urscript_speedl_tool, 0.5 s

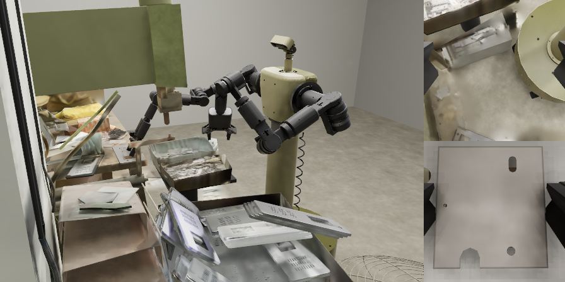R -455 771 1921, -47 86 -20, -39 0 92, 68. L 31 566 1590, -2 80 60, 100 1 2, 72. Camera 802, 0 34 94, 100 0 0

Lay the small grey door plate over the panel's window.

speedl(in_tool([-0.010, 0.002, 0.021, 0.00, -0.01, 0.00]), a=5) # right
rq_move(0) # right
speedl(in_tool([0.000, 0.000, 0.000, 0.00, 0.00, 0.00]), a=5) # left
rq_move(18) # left
